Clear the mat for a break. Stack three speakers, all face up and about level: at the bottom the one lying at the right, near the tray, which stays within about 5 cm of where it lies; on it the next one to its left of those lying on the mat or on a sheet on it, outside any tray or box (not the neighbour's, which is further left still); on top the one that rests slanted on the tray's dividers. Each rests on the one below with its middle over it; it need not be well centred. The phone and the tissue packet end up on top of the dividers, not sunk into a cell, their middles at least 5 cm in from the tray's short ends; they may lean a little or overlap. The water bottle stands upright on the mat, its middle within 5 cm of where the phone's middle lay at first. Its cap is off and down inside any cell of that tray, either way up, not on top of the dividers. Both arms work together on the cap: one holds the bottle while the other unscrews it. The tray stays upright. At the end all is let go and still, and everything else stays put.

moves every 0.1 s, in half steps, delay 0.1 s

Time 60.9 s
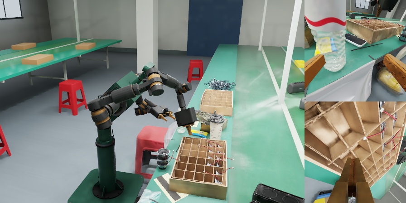C520 R556696634528584454569449449000e498598607 L529703703561522424424490436072e482732821

R501508598491468506500e508534566
R497504556495482503500e503518538
R499502521e501508514
hold
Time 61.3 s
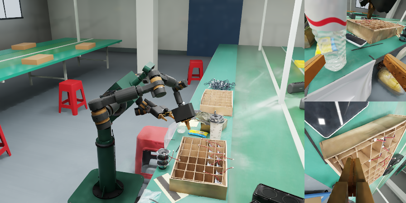C520 R556697648532584456578450462000e500604618 L529703704561522424424490436072e481732822

hold
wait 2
R522524505502498501500e512522499
R566582517509490502500e536570504
R589624520511486504500e547604505
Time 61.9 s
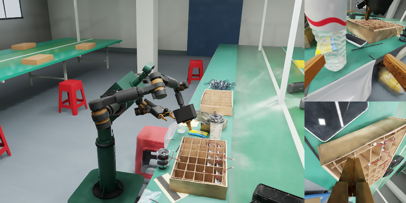C520 R563704650533585459579451464000e503610619 L529703704561522424424490436072e481732822

R564604511507490502500e534588506
R522548505e513538503
R502508501
hold
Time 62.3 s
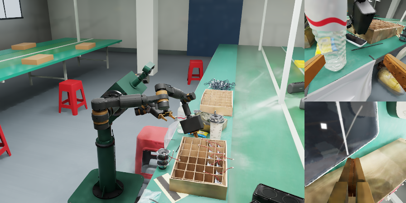C520 R571718651534587463582454466000e508623620 L529703704561522424424490436072e481732822

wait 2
R501502494
R502504489
R504504489
R504504489
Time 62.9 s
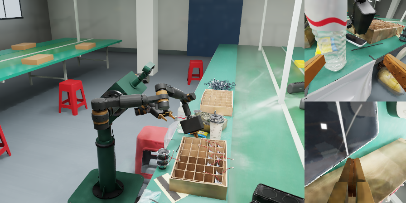C520 R571719650534587463582454466000e508623619 L529703704561522424424490436072e481732822

R502504491
R502504493
R502502493
R501502494
